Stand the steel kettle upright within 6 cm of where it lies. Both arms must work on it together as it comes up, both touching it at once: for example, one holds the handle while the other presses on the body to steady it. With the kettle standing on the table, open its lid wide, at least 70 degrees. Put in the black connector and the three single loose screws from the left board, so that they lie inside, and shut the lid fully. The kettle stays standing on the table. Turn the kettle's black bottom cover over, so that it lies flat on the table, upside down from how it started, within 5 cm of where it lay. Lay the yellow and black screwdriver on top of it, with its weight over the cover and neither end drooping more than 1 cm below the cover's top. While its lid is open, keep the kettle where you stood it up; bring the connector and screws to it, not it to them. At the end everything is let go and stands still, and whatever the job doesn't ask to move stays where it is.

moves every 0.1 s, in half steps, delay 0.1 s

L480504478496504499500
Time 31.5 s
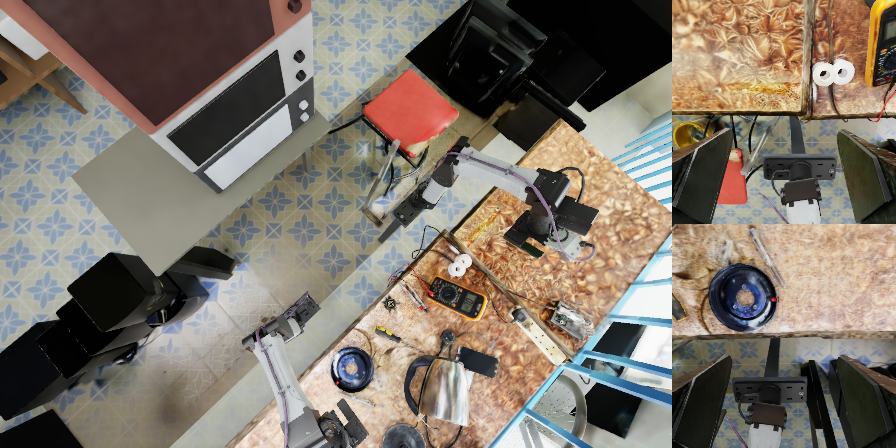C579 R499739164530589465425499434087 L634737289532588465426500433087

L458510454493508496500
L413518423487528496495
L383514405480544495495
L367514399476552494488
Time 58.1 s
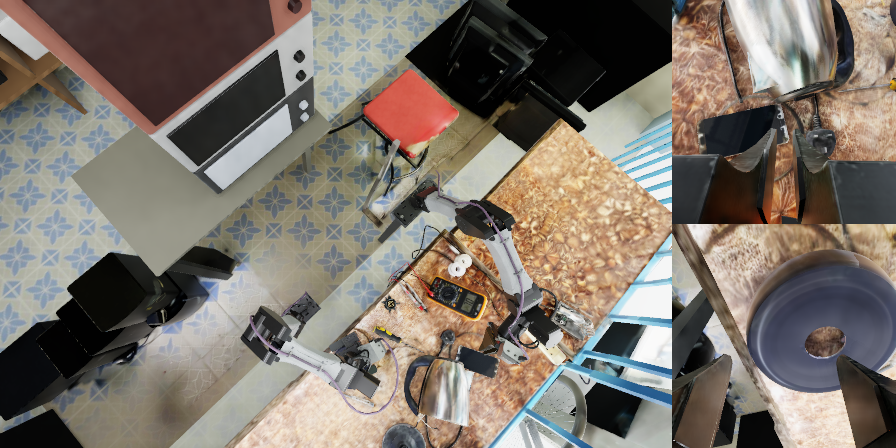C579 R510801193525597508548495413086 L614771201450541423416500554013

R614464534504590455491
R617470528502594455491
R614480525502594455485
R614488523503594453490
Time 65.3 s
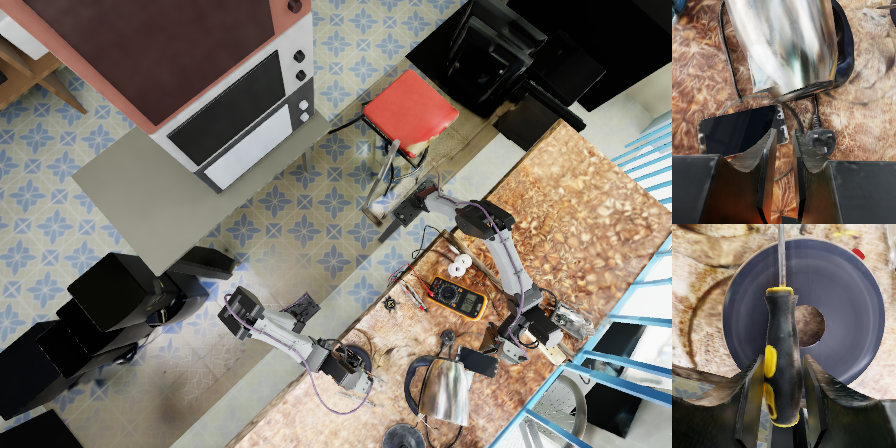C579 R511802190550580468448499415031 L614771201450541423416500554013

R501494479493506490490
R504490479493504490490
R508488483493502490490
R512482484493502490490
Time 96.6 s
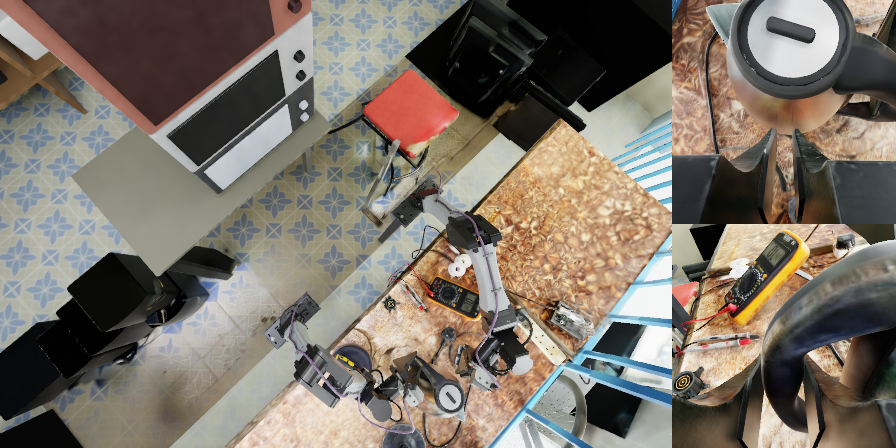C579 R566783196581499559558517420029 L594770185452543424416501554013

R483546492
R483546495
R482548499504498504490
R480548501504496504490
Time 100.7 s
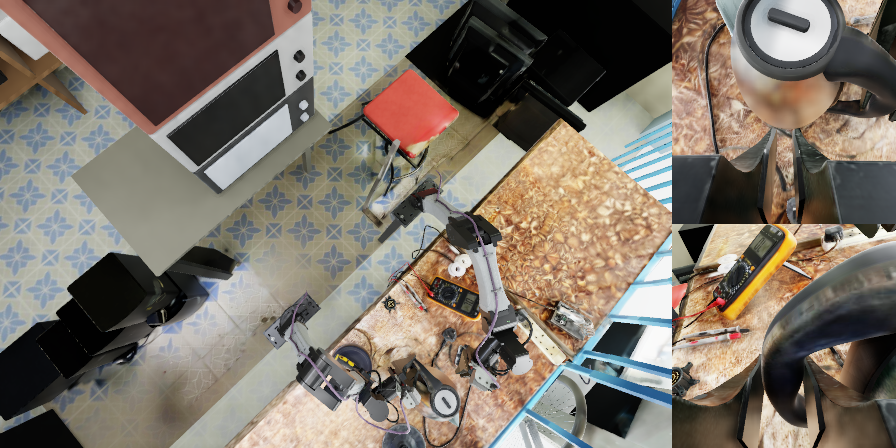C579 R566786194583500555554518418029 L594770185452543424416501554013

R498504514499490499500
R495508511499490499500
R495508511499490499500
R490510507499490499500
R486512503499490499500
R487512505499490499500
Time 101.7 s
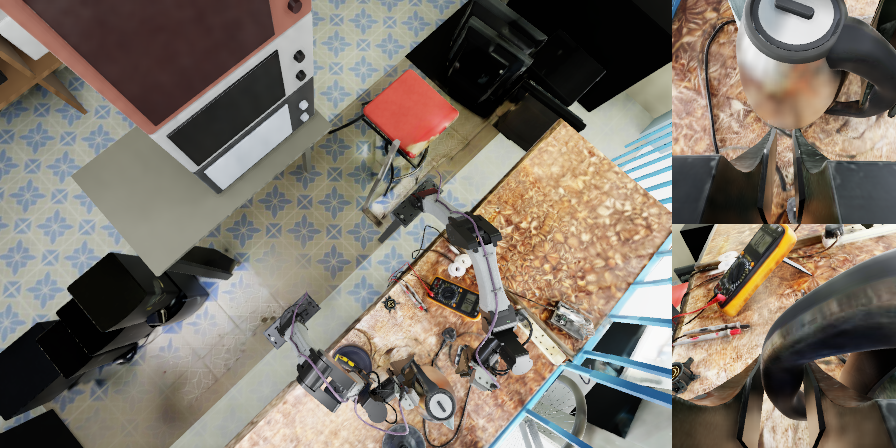C579 R565787193583500555554519418030 L594770185452543424416500554013

R495500509497492494500
R496500507497492494500
R496500507497492494500
R496500507497492494500
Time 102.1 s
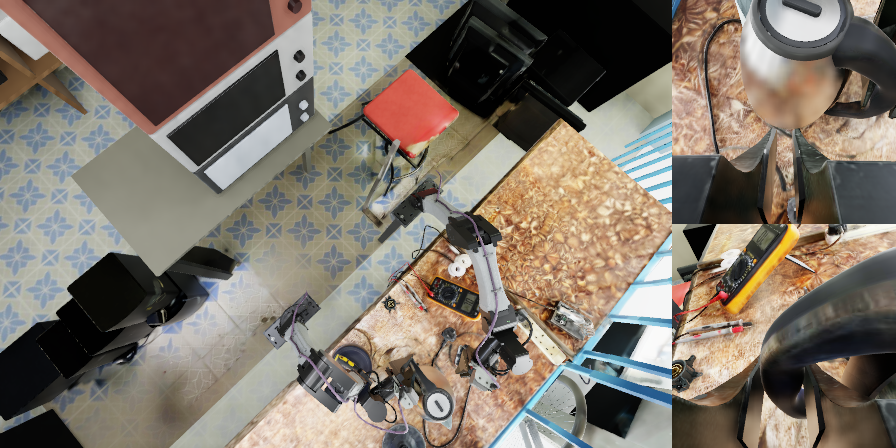C579 R564788193583500556555520419029 L594770185452543424416500554013

R496498507497494494500
R499494504496496496500
R497494503496496496500
R499494501
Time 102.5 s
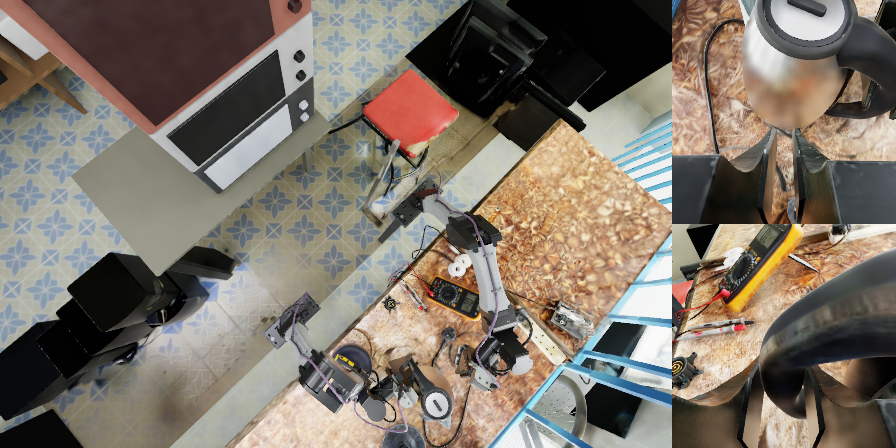C579 R564789194582499558557519420029 L594770185452543424416500554013

R499494501
R499494501
R499494501
R499494501
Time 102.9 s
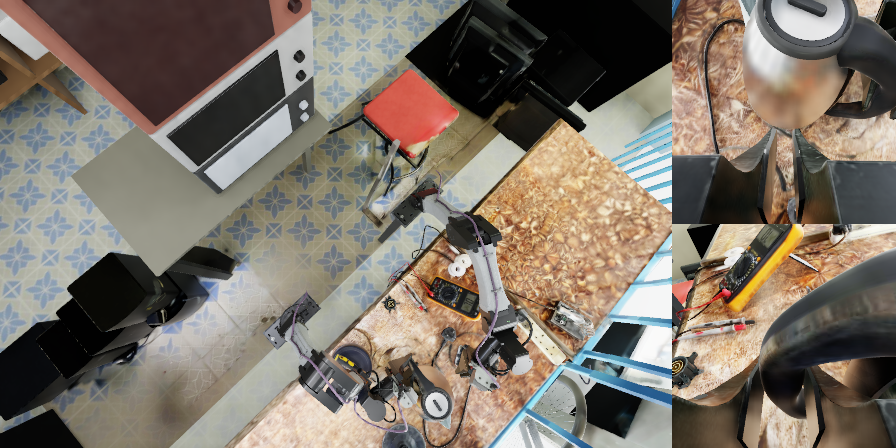C579 R564789194582499558557519420029 L594770185452543424416500554013

R499494501
R500494500
R501494501
R501494501
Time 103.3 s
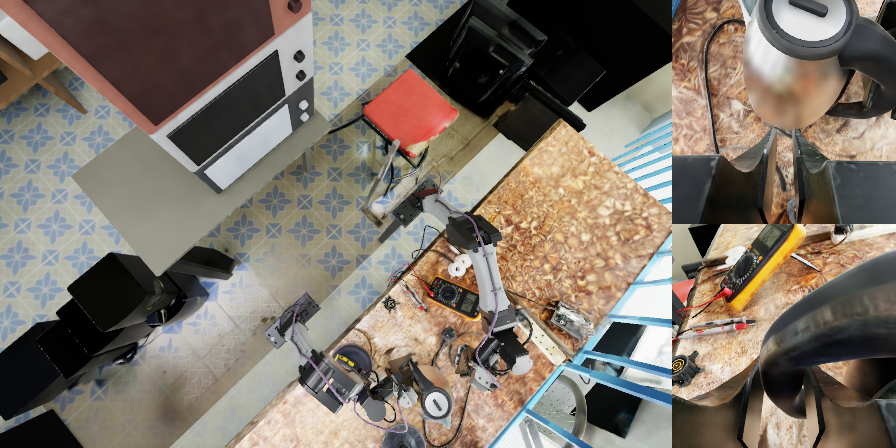C579 R563789194581499558557519420029 L594770185452543424416500554013

R501494499
R501494499
R501494499
R501494499
R501494499
R503494497
R501494499
R501498499500500500514 L505492521501494501500
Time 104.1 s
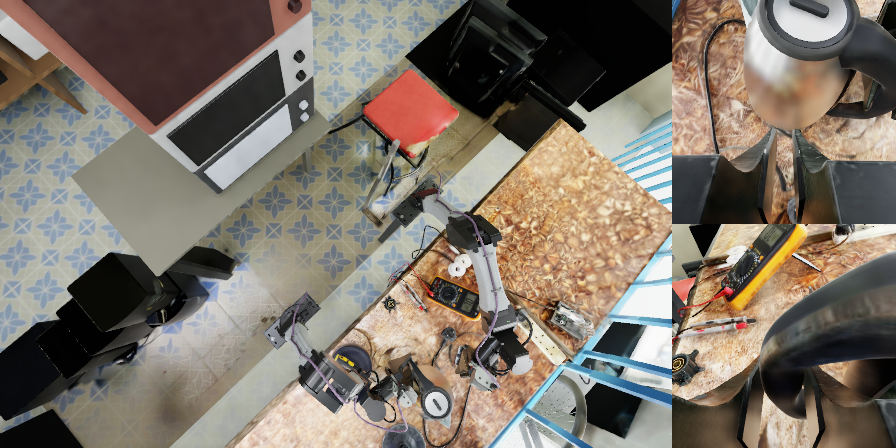C579 R563789194581499559558518421029 L594770185452543424416500554013

R500500500500500500509 L510486542504488501500
R500502500501502501514 L499490559511474503500
R503502497503504503507 L495468564511460500500
R481500479499514507506 L483448558507448496509
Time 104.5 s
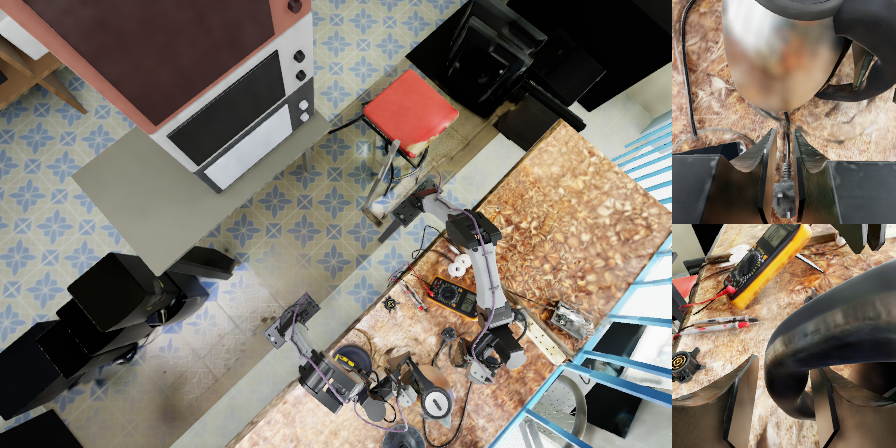C579 R563789195580499560560516421044 L593778193454550427414493550013

R462496461497524511500 L474446550506442494509
R442484451498530517500 L457460551506440494511
R434482445499536521500 L456476552508438497505
R451468456508540532500 L458488556510434498508
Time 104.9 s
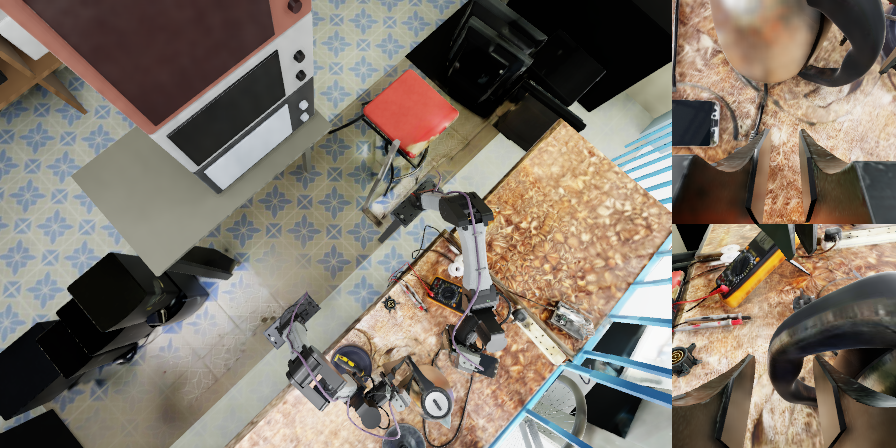C579 R558782189584501555554508416047 L586776204471558424405492530024

R465458470518544542500 L460490556508430497506
R484462474524554550500 L459490558508428497509
R495468468527562556500 L458492559507428498506
R503484462528570560500 L459498563510426498508
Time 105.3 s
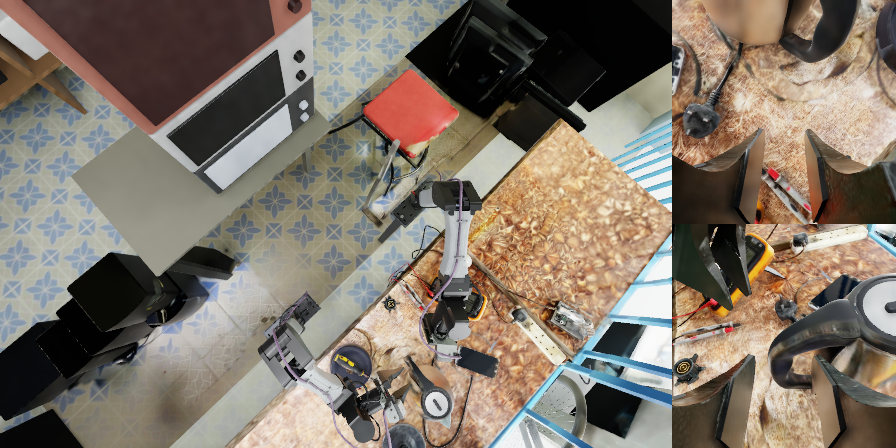C579 R553768184592509538537509408047 L573780213490567426401492506034

R506498464531572563500 L461508570513426498505
R509506464531574563500 L465514572514424497507
R506508459530576561500 L468518574514424497505
R506508456527578562495 L476522569514424497500
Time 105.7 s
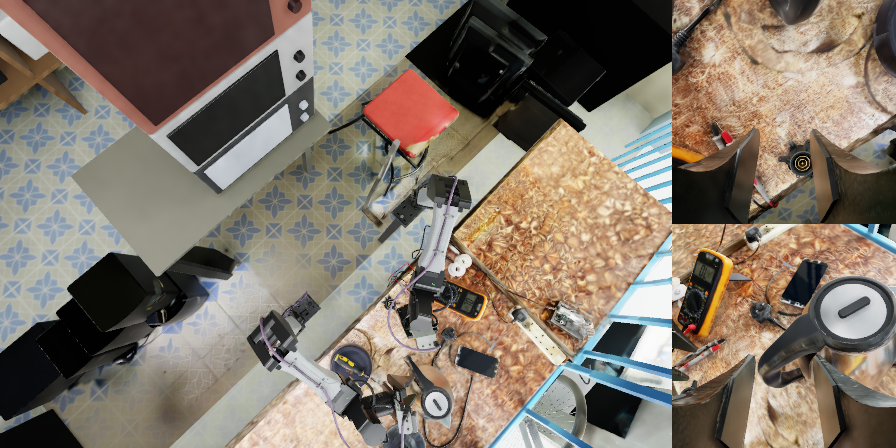C579 R557759180596526513508519402047 L560783223509574433402493480043

R503508453526580560495 L480526561515424495500
R504516452524580559493 L486534550515426495500
R506536450526582560495 L490542548517426494500
R503558450527582564493 L504548545514438491500
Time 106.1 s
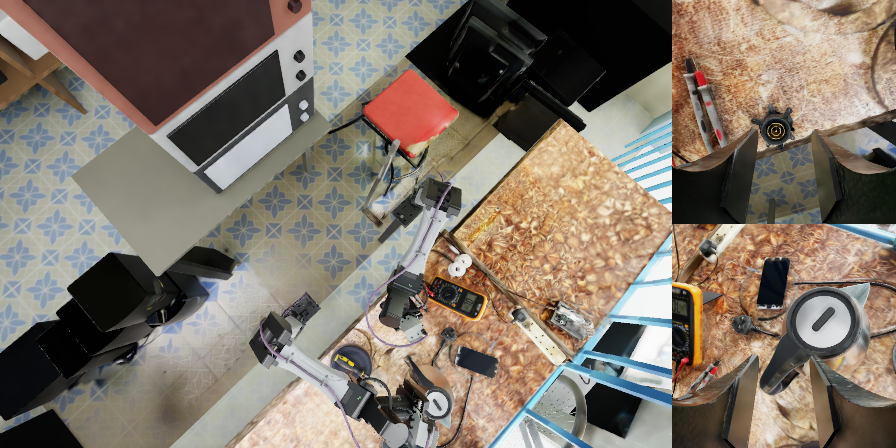C579 R562750177591540490479523405042 L551788230523580445410496456045

R500560453524582564500 L512550539507450490500
R496558455520582563494 L522530529501466490500
R493554458519582562500 L523510519497476489500
R495562462516576559493 L526504516498484487500
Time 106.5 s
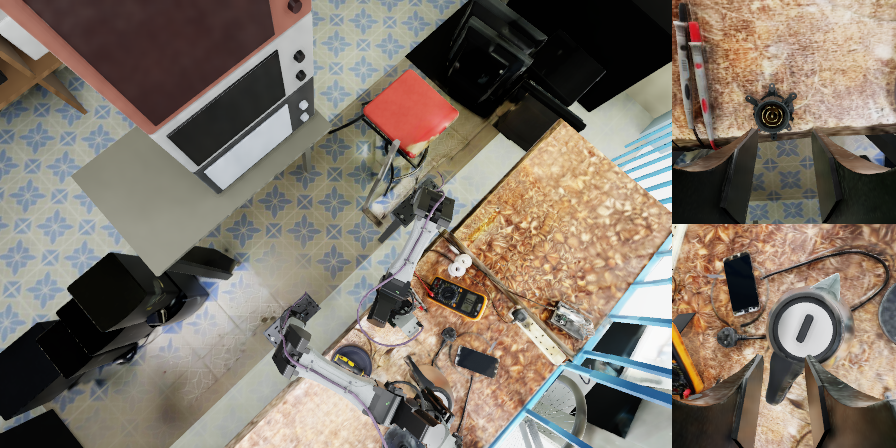C579 R571749171571562467444522420033 L548795235533584457423499437045

R495570465514570555495 L526504516500488486500
R488582472511554546500 L524504515501490487500
R485586478508540538500 L524504515501492487500
R473572488505528532500 L522504515501494487500
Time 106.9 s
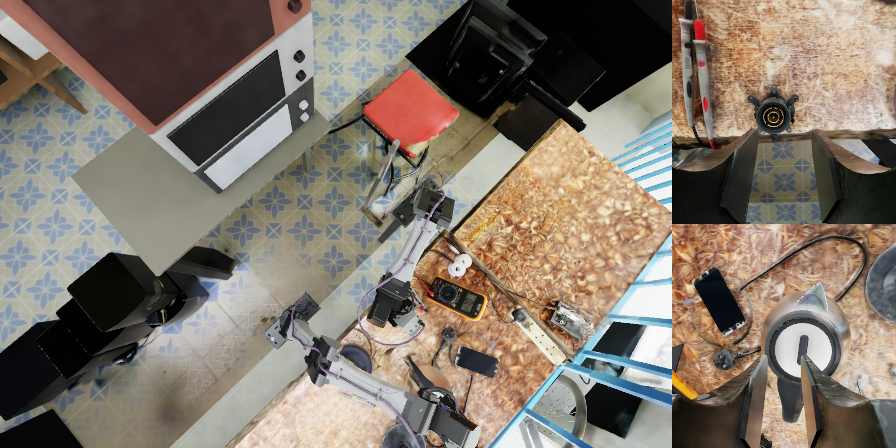C579 R578752166551574456423516438027 L549795235536583458425499434045

R476550491502520524500 L516504512501496490500
R477536495499516518500 L509500505500498494500
R480532495499514516500 L504498501
R482534496499514516500
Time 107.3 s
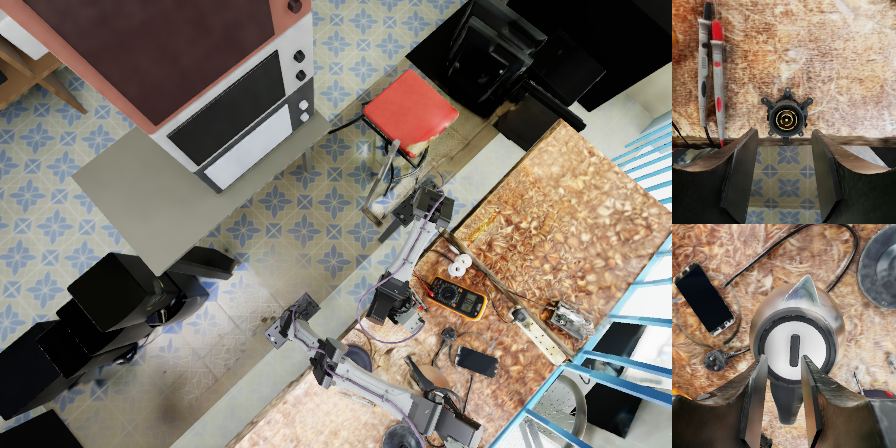C579 R577756166545577455420513442027 L551796237541582459427503432045

R482534496499514516500
R484532496499512516500
R489528495500508511500
R491516495500506508500
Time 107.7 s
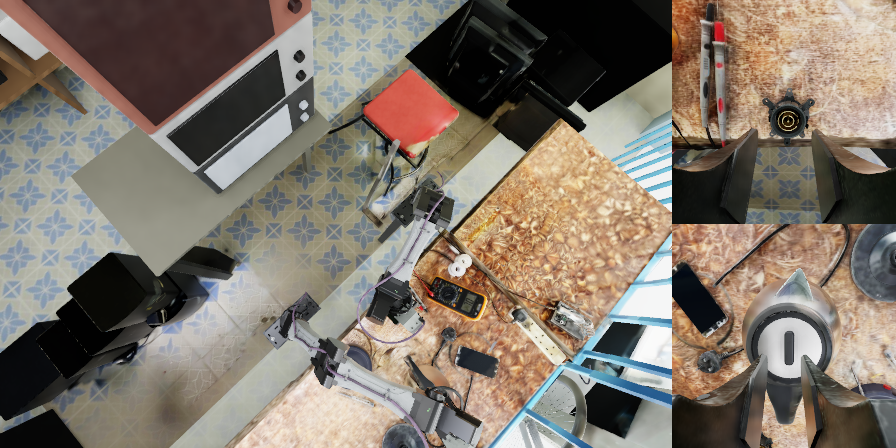C579 R576758166541578453417510445027 L551796237541582459427503432045

R496502496
R497494497
R501496499
R501496499
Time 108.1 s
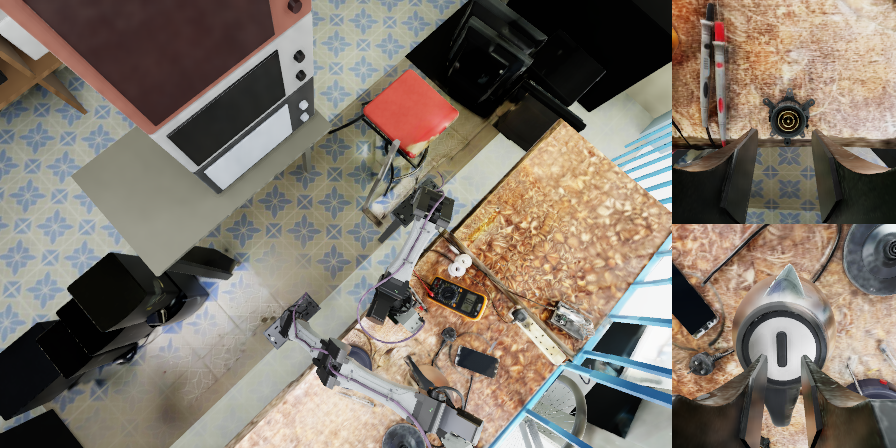C579 R574760165536580452415506447027 L551796237541582459427503432045

R501496499
R501498501
hold
hold
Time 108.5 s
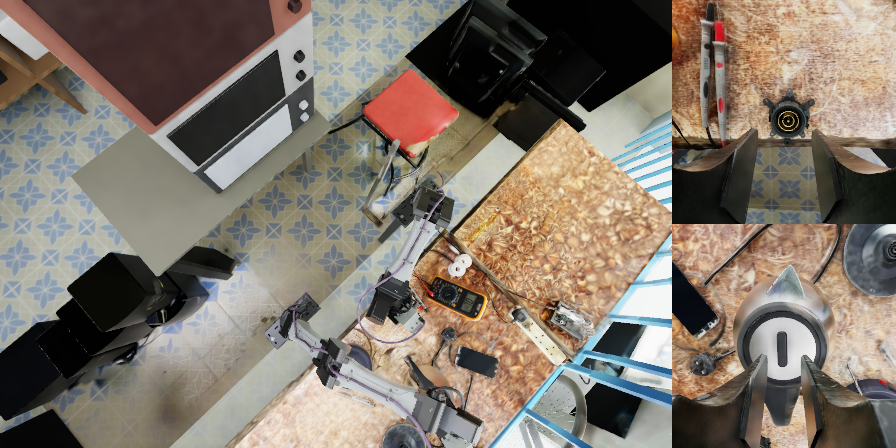C579 R575760165536580452415506447027 L551796237541582459427503432045

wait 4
R501512501501498501500 L497510497
R504522501504496504500 L497522497
R506526503506496506500 L496536496
R506526503507494507500 L494542492
R506524503507494507500 L493540487
R504516501507494507500 L493540487
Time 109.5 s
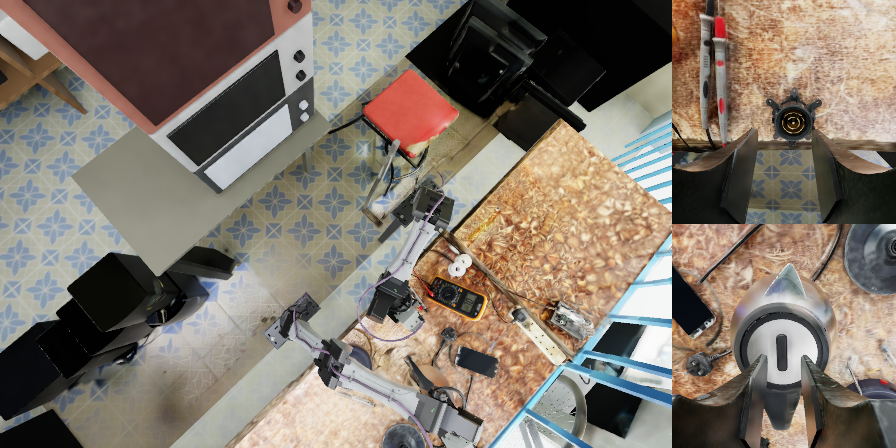C579 R575763165534581453415505447027 L552799238541582460427504432045

R503508503506494503500 L493542490
R501504501506496503500 L494536492
R499508504506496503500 L494534492
R500510503504496504500 L494534492
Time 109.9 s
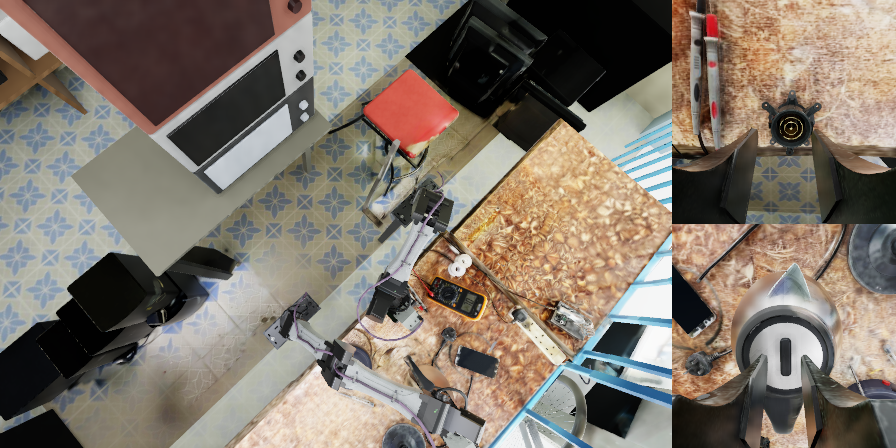C579 R576764165534582454416505446027 L551802238541582459427503432045

R500512503503496503500 L494534494
R500516503503496503500 L496534496
R500518500 L496530496
R500520500 L496526496
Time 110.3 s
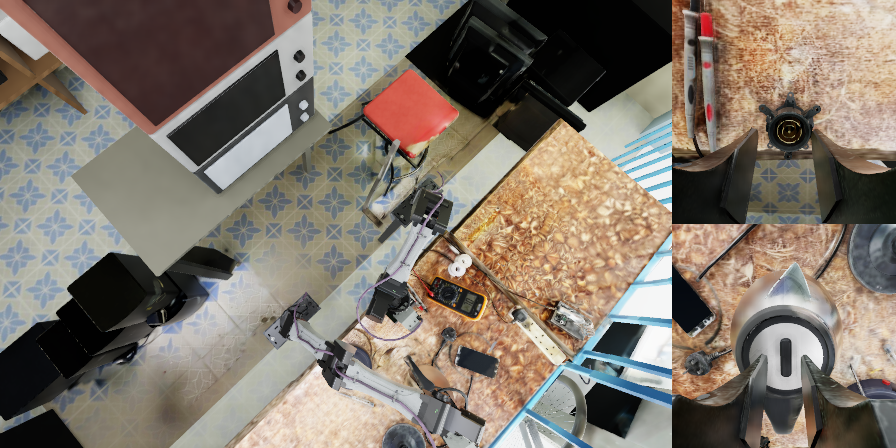C579 R576764165534583455416505446027 L551804237541581459427502432045

R503514500 L496524496
R506508500 L496522496
R504504498 L497522497
R504504498 L497518497
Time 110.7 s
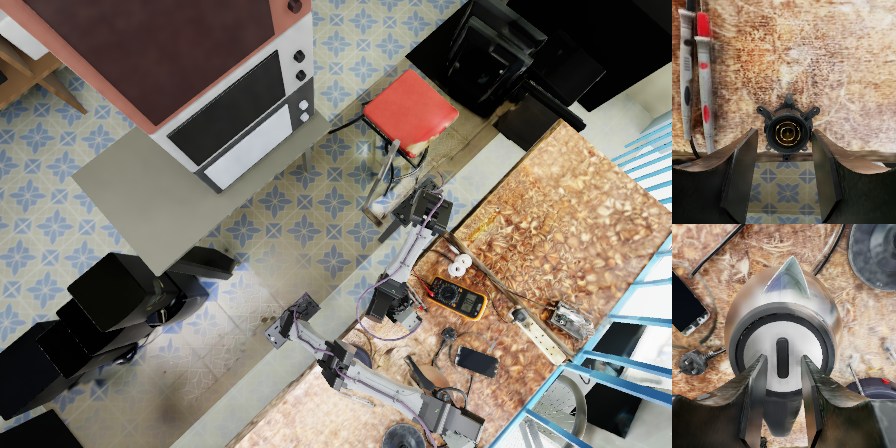C579 R575767166532584455416503446027 L551805237541581458427502432045

R504504498 L497510497
R504504498 L497502497
R503504500
R504504501
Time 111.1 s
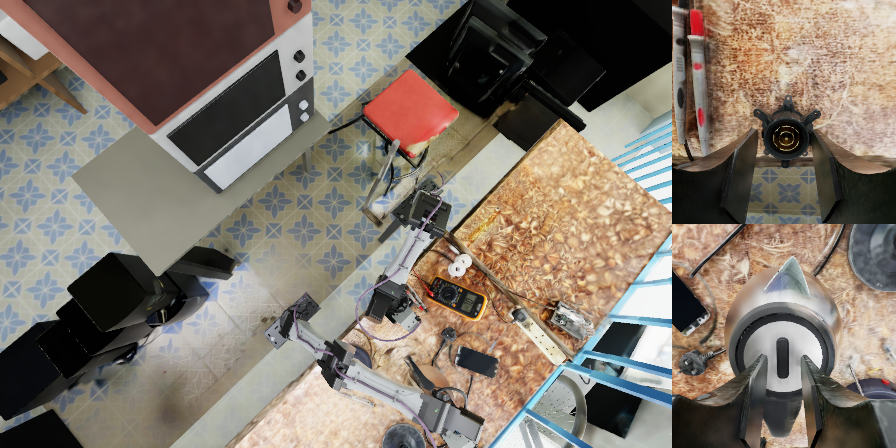C579 R575767165532583455416503446027 L551807237541582459427503432045

R504504501
R504504501
R503504500
R504502501504498498493
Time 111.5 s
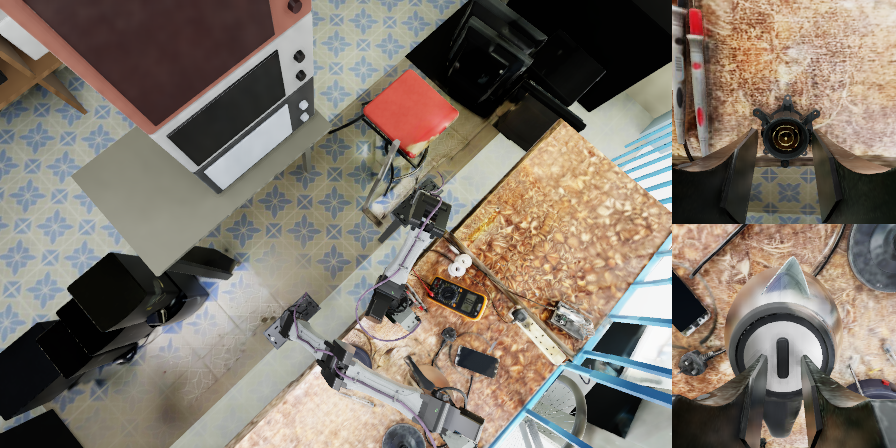C579 R575767165532583455416503446027 L551807237541582459427503432045

R504498501504498498493 L501500499
R504498501504498498475 L501500499500500500460
R504498501503498497479 L501500499500500500460
R504498501503498500492 L501498499500500500465
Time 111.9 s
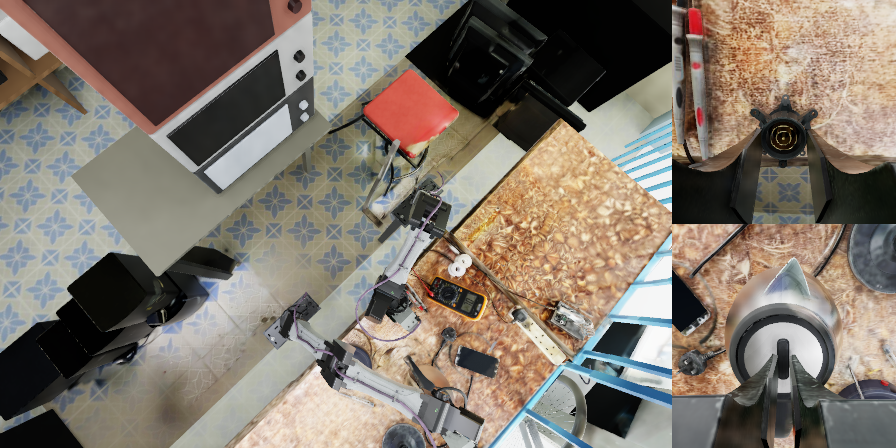C579 R575767165533583455416503445009 L551807237541582459427503432036

R504500501503498500491 L501498499500500500465
R504498501501498499491 L501498499500500500465
R504498501
R504498501
R504498501
R504498501
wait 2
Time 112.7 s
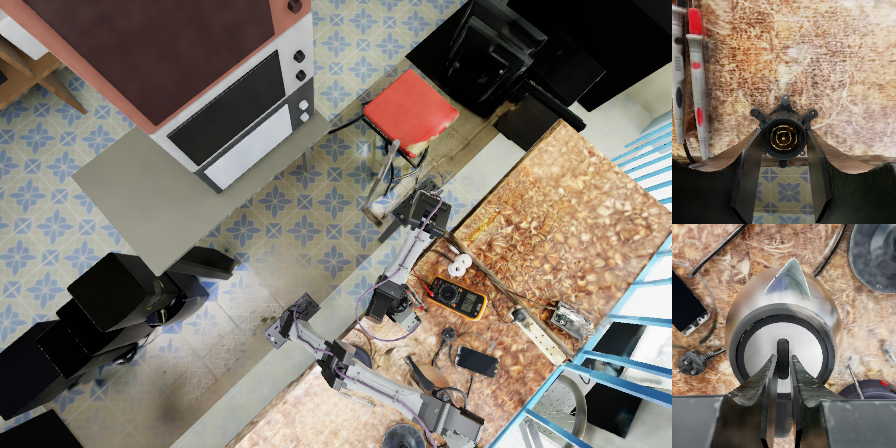C579 R575767165533583455416503445010 L551807237541582459427503432036

hold
hold
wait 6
R503500500 L500474497
R503498497 L500450497
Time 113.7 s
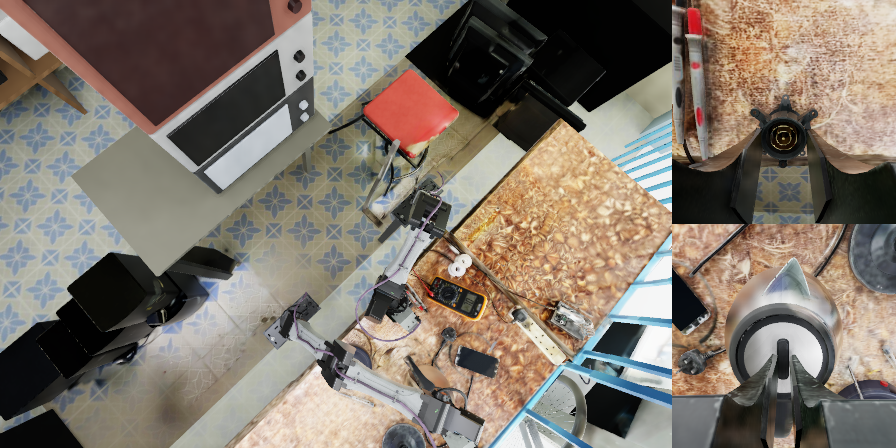C579 R576767165533583456417503445010 L550807237540582459426503432036

R504496496496502496491 L503424494496504499490
R506492494493502493491 L507410498493510499490
R506492494493502493491 L510420504494510500490
R507488490484504488491 L517408494486518500490
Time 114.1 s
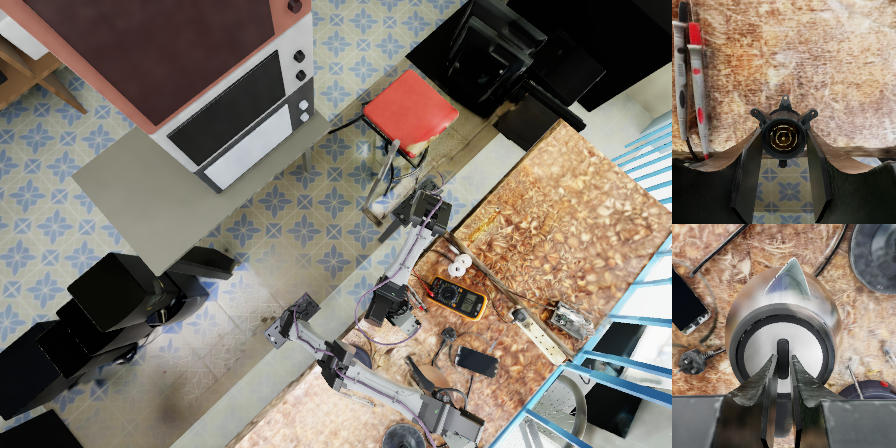C579 R576767165533583456417504445010 L550802234540582458425502434036

R510482487480504484491 L521404481477526503490
R508478486471506478491 L533404471472534504490
R511474486465506475491 L537410464466538504490
R509468484458508474491 L537418455465542502490
